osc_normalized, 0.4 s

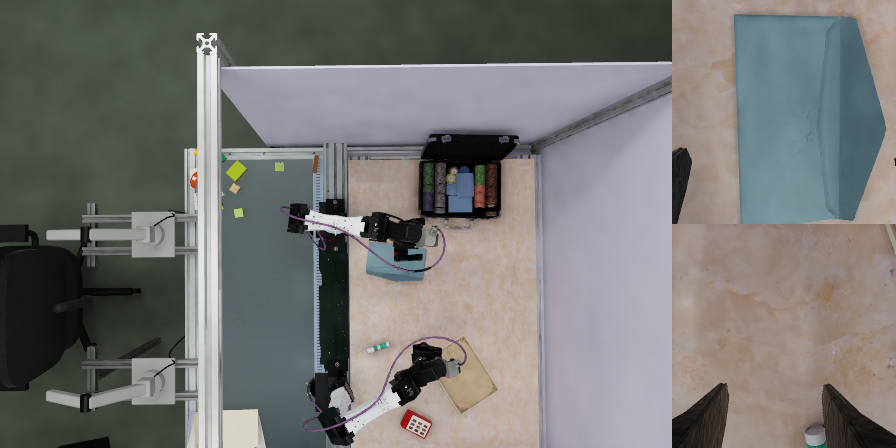R 306 -130 184, 52 26 -81, 14 -96 -22, 41. L 257 228 216, 64 -29 -71, -13 -95 27, 89. Camera 12 265 2051, -1 2 -100, 100 -1 -1

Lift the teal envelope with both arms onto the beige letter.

[-0.007, 0.621, -0.309, 0.120, 0.227, -0.073, 0.11, -0.292, -0.085, -0.392, 0.197, -0.057, 0.032, -0.99]
